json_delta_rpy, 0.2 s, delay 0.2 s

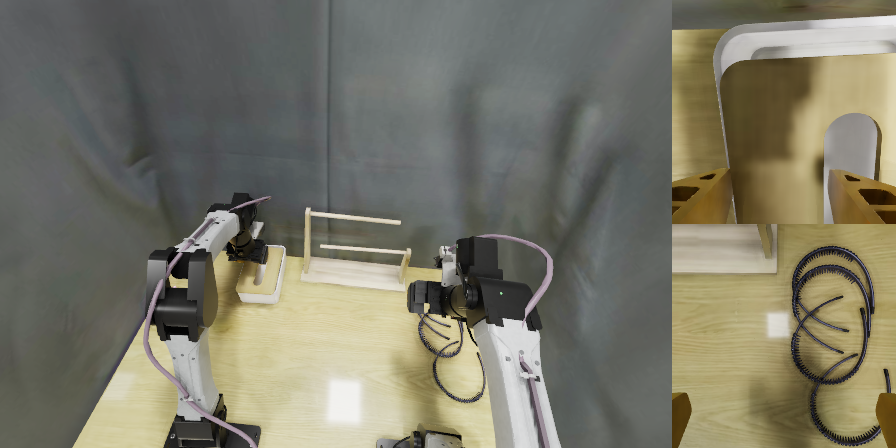R 259 -239 239, 47 0 -88, -1 -100 0, 94. L 436 255 78, 19 1 -98, -1 -100 -1, 46. Camera -71 -19 808, 68 3 -73, 8 -100 3

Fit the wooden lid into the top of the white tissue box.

{"left": {"position": {"x": 5.1, "y": 1.3, "z": -2.4}, "grip": 0.01}}
